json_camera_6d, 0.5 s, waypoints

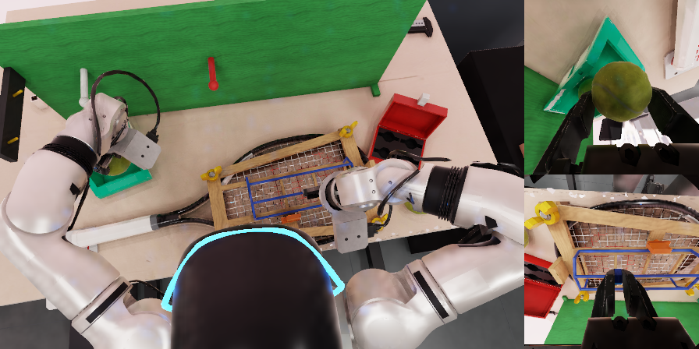R 122 43 602, -4 15 99, -98 20 -7, 10. L -295 -33 634, -32 35 88, -30 84 -45, 59. Camera 692, 0 -31 -95
{"right": {"position": [0.122, 0.043, 0.602], "rotation": [0.210, 0.968, -0.138, -0.977, 0.202, -0.067], "gripper": 0.010}, "left": {"position": [-0.295, -0.033, 0.634], "rotation": [0.898, 0.407, 0.170, -0.298, 0.844, -0.446], "gripper": 0.059}}

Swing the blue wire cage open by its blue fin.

{"right": {"position": [0.115, -0.009, 0.583], "rotation": [0.203, 0.969, -0.139, -0.978, 0.196, -0.064], "gripper": 0.007}, "left": {"position": [-0.295, -0.033, 0.634], "rotation": [0.898, 0.407, 0.169, -0.298, 0.844, -0.446], "gripper": 0.048}}
